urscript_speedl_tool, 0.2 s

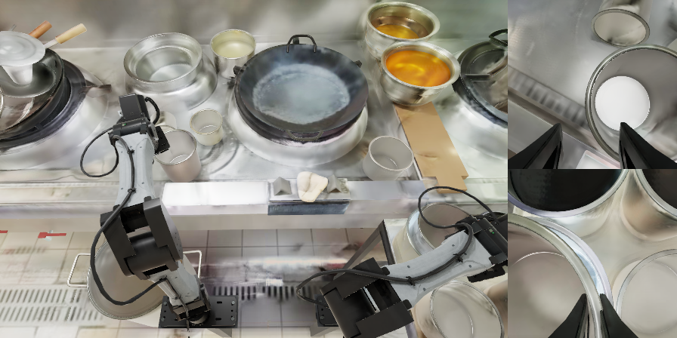R 491 691 197, 48 87 12, 19 3 -98, 10. L -319 655 516, -26 83 48, 87 -1 50, 44. Camera 859, -2 83 56, 100 3 0

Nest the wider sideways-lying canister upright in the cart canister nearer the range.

speedl(in_tool([-0.016, -0.002, 0.024, -0.03, -0.03, -0.03]), a=5) # right
rq_move(255) # right
speedl(in_tool([0.000, 0.000, 0.000, 0.00, 0.00, 0.00]), a=5) # left
rq_move(140) # left
